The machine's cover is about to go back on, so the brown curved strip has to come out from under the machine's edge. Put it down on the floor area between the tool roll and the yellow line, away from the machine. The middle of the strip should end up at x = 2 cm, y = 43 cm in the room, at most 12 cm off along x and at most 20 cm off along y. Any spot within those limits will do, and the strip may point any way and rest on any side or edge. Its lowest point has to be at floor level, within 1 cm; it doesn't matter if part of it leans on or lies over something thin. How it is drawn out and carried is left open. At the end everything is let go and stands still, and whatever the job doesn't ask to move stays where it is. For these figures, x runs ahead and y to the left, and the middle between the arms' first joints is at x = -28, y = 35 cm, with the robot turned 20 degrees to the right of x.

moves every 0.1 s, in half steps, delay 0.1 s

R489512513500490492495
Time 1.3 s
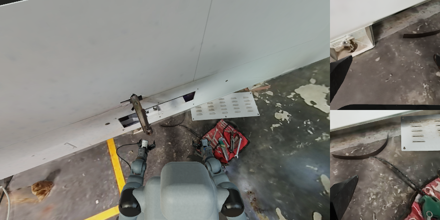C564 R563837350485557580599504516101e601781204 L459839350513558580599495487101e441784197

R477522523497478484495
R470530532497470480491
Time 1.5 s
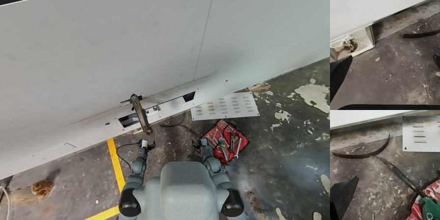C564 R560839352482559579597499523098e603781208 L459839350513558580599495487101e441784197

R468534536497468478494
R468538536497468478491e553500589
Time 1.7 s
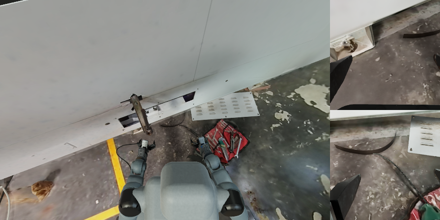C564 R557842355478561576594492534093e608782215 L459839350513558580599495487101e441784197

R468536538497468478493e549496594
R468538536497466476490
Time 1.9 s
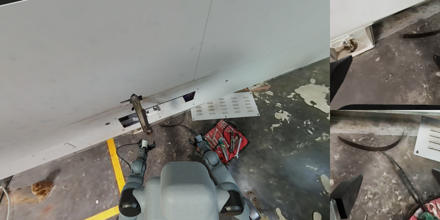C564 R553845359474563573588485544088e613782224 L459839350513558580599495487101e441784197

R468536536497466476493
R470538536497468476490
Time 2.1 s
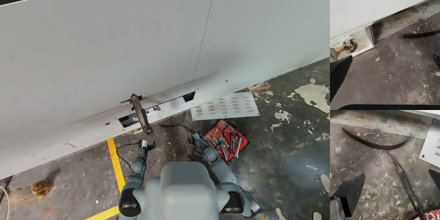C564 R549849363471566569581479555082e615782233 L459839350513558580599495487101e441784197

R470536538497468476493
R470538538497468478490
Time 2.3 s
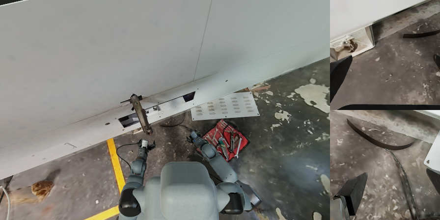C564 R546852366468569565572473564077e617781242 L459839350513558580599495487101e441784197

R474536539497468478494
R474538537497468476491
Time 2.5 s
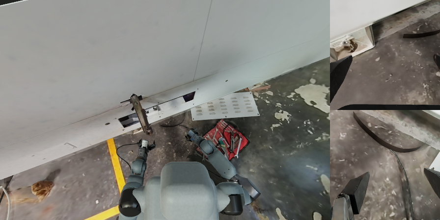C564 R542855370466573560561469572071e617781251 L459839350513558580599495487101e441784197

R472536539499468476494
R466536538497468478490
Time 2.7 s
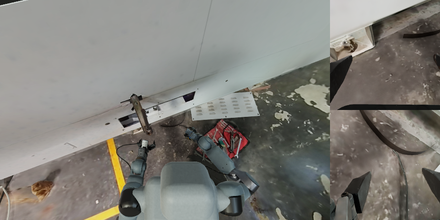C564 R538860375466577554547464581066e615779262 L459839350513558580599495487101e441784197

R468536536497468478493
R470534540499468476490
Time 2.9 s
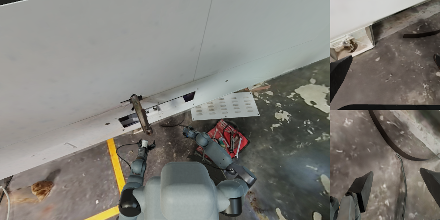C564 R535863378466580550534461586060e613778271 L459839350513558580599495487101e441784197

R470536538497470476494
R468534538497470478490
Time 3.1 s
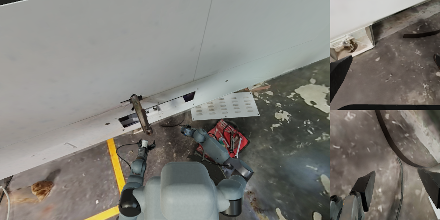C564 R532865381467582546524460588056e610777277 L459839350513558580599495487101e441784197

R470536540497468478493
R476534535497470478490
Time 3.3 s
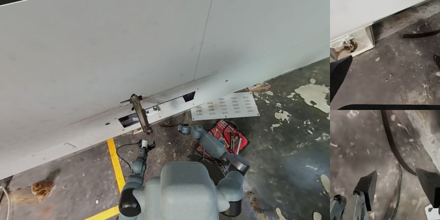C564 R527869386468586541507460591049e603775287 L459839350513558580599495487101e441784197

R482528531497476480493
R487524525499482484500
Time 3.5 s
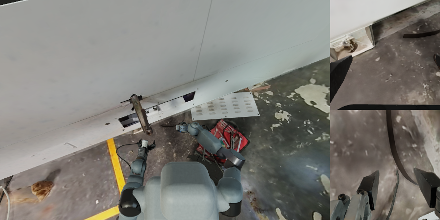C564 R525871388470588538499460592045e600774291 L459839350513558580599495487101e441784197

R495516514500490492500
R497514510498492494495
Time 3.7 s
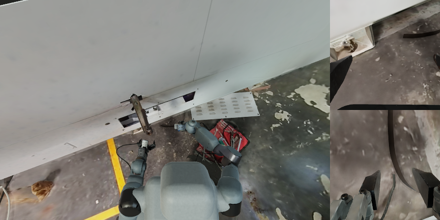C564 R524873390471589536493460592044e596773295 L459839350513558580599495487101e441784197

R495512512498490492495
R489508513500490492500
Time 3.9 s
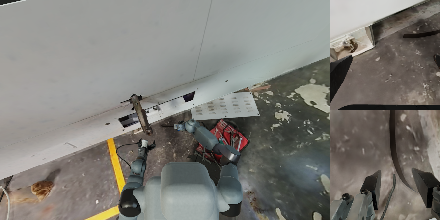C564 R523874391472589535490461592040e595772296 L459839350513558580599495487101e441784197

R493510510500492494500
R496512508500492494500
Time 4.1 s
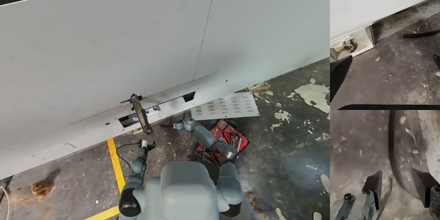C564 R522875392473590534485461591040e592771299 L459839350513558580599495487101e441784197

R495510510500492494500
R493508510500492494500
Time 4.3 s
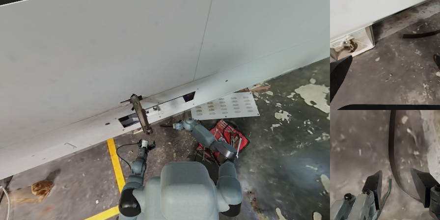C564 R522876393474591533483462591040e590771300 L459839350513558580599495487101e441784197

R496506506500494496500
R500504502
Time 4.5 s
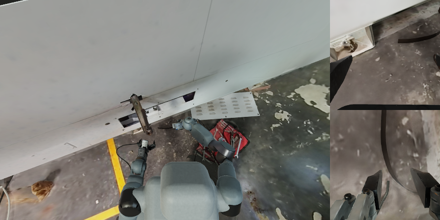C564 R521876393474591533480462590040e589770301 L459839350513558580599495487101e441784197

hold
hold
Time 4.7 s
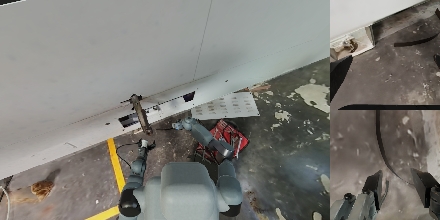C564 R521876394474591533480462590040e588770301 L459839350513558580599495487101e441784197

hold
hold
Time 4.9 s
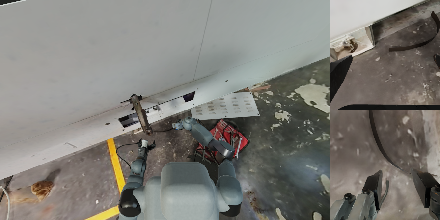C564 R521876393474591533480462590040e588770301 L459839350513558580599495487101e441784197

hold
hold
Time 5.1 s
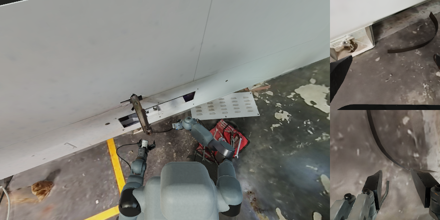C564 R521876393474591533480462590040e588770301 L459839350513558580599495487101e441784197

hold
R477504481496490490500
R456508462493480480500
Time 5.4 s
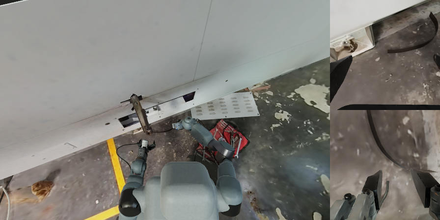C564 R521877392477592531477464590040e586770302 L459839350513558580599495487101e441784197

R457502474497484486500
R476522491500492492500
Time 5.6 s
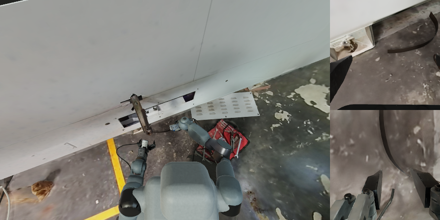C564 R514877388479594528468467589040e583769304 L459839350513558580599495487101e441784197

R492540500498496492500
R484540497498496494500
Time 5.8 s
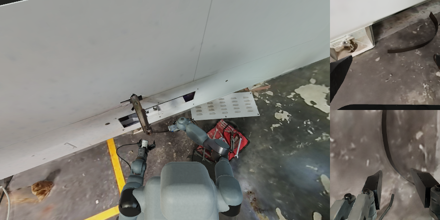C564 R513881388481595527466468588040e578770304 L459839350513558580599495487101e441784197

R494532504
R502530508
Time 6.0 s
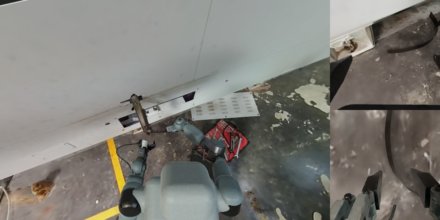C564 R511884389482595527464468588040e574770305 L459839350513558580599495487101e441784197

R502526506
R502520504
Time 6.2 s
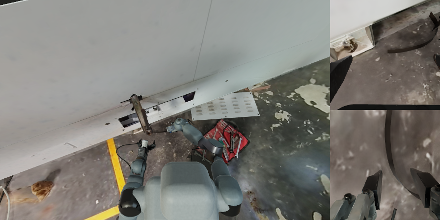C564 R511886389482595527465469588040e571770305 L459839350513558580599495487101e441784197

R504518504
R502516504
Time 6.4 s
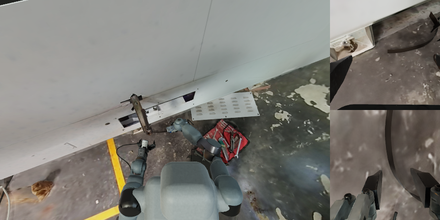C564 R511888390482595527465469588040e569770305 L459839350513558580599495487101e441784197

R502516504
R500516506
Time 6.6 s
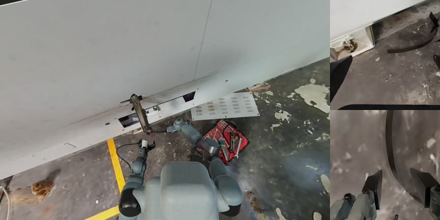C564 R511890390482595526465469588040e567770305 L459839350513558580599495487101e441784197

R502510504e482492507
R504504502
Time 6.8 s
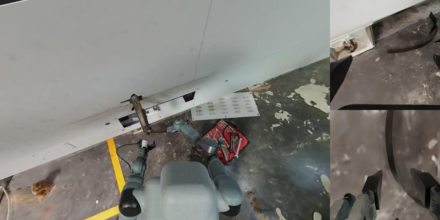C564 R510891390482595526465469588040e565770306 L459839350513558580599495487101e441784197

R508502504
R506502504
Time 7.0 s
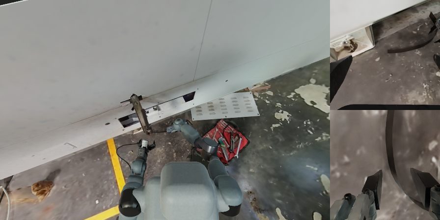C564 R510891390482595526464469588040e565769306 L459839350513558580599495487101e441784197

R504500502
hold
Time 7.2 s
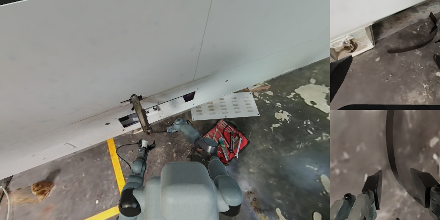C564 R511891390483595526465469588040e565769306 L459839350513558580599495487101e441784197

hold
hold
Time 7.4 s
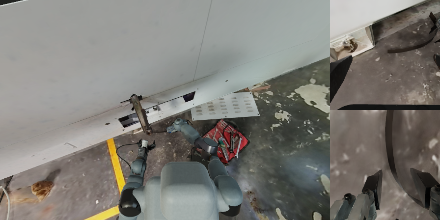C564 R510891390482595527465469588040e565769306 L459839350513558580599495487101e441784197

R502500502500500500460
R502500500500500500460
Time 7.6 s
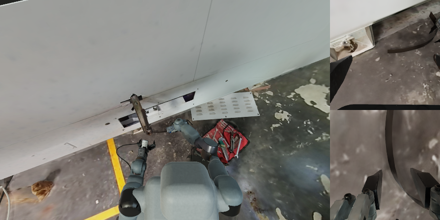C564 R510891390482595527465469588028e565769306 L459839350513558580599495487101e441784197

R502500500500500500472
R500502500500500500492
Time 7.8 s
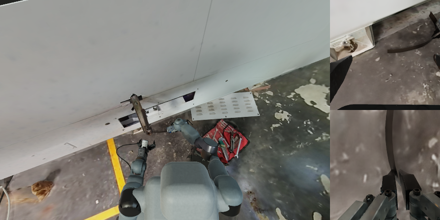C564 R511891391482595527465469588002e565769306 L459839350513558580599495487101e441784197

hold
hold
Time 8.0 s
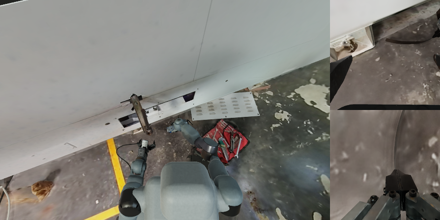C564 R511891391483595527465469588001e565769306 L459839350513558580599495487101e441784197

hold
R498486498496498500499
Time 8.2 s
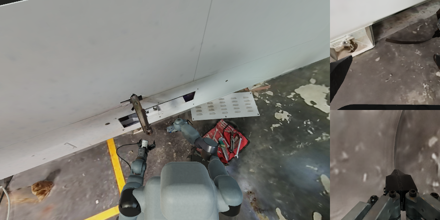C564 R511891391483595527465469588001e565769306 L459839350513558580599495487101e441784197

R498472498
R498454502494500498499
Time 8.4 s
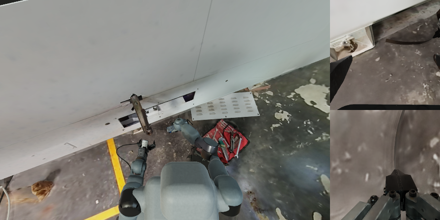C564 R511889390483595525464471589001e566768307 L459839350513558580599495487101e441784197

R498446502490500497499
R492442502490500497499
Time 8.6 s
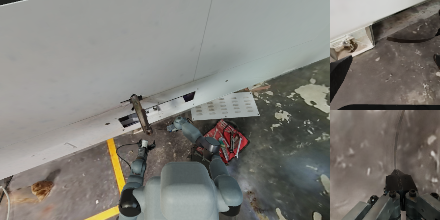C564 R511883389485597520464476590001e568766309 L459839350513558580599495487101e441784197

R498446498490500497499
R500470496494500498499
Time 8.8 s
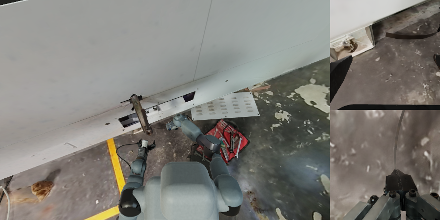C564 R511879389486598517464479591001e569765310 L459839350513558580599495487101e441784197

R498486502
hold
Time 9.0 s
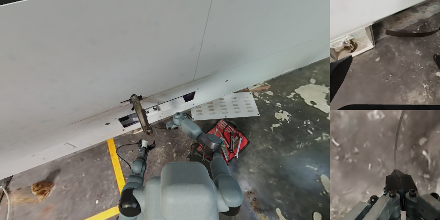C564 R511878389486598516463480591001e569764311 L459839350513558580599495487101e441784197

hold
hold
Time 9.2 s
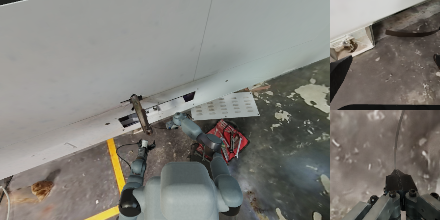C564 R511878389486598516463480591001e570764311 L459839350513558580599495487101e441784197

hold
R502498470492496496499
R503494440484492491499
R497494450488492493499
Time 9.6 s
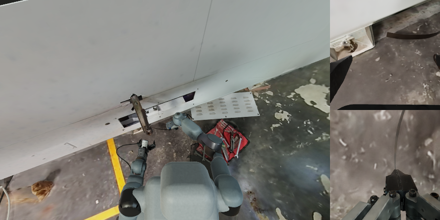C564 R512878383489599510461487591001e571764311 L459839350513558580599495487101e441784197

R492494452490488495499
R497494438488486493499
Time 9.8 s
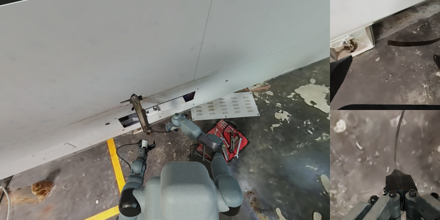C564 R511877378491599506458491590001e571764311 L459839350513558580599495487101e441784197

R494494430488484493499
R489496430492482496499
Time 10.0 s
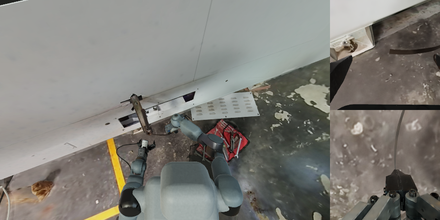C564 R511876371493600501453496588001e573764310 L459839350513558580599495487101e441784197

R488500426496478498499
R490500424496478496499
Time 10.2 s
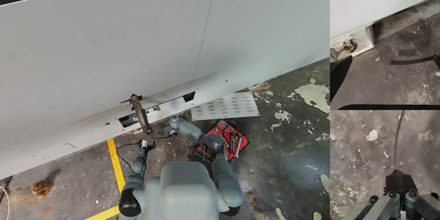C564 R511876365494600499447498585001e576764310 L459839350513558580599495487101e441784197

R484500423498478498499
R480502425500476500499
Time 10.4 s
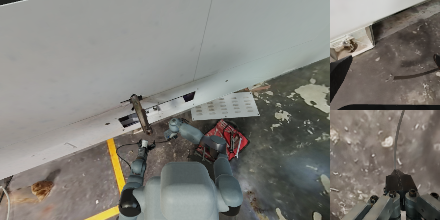C564 R509876357495600497441499581001e579765309 L459839350513558580599495487101e441784197

R484506425500476500499
R482508425498478500499
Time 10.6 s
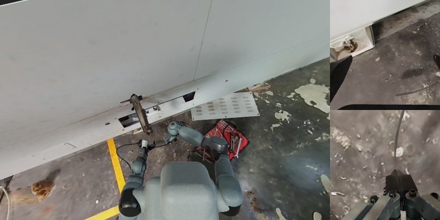C564 R508877350496600497435499576001e581766307 L459839350513558580599495487101e441784197

R484510425498478500499e516502495
R486512427500480500499e514502495
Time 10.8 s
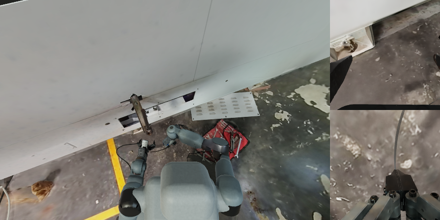C564 R506878343496600496429500571001e582766307 L459839350513558580599495487101e441784197

R486516429500482500499
R487520431500486502499
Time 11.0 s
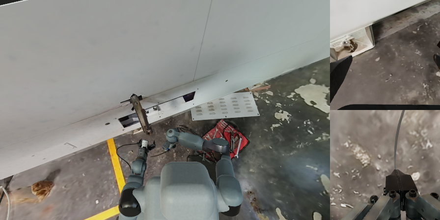C564 R505879336496600496425500566001e583767306 L459839350513558580599495487101e441784197

R489524434500488500499
R494516456500492500499
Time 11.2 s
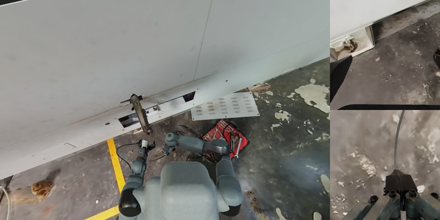C564 R504881330496600496423500563001e584768305 L459839350513558580599495487101e441784197

R493520472500494500499
R493526480
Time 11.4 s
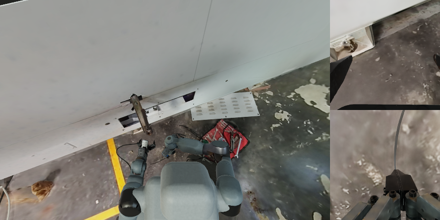C564 R503882328496600496422499562001e584769304 L459839350513558580599495487101e441784197

R495530478500496500499
R497524484
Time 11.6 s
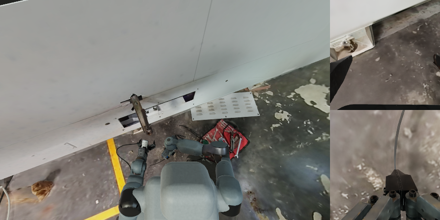C564 R503886325496600496421499561001e583770303 L459839350513558580599495487101e441784197

R497520488500496500499
R496516490
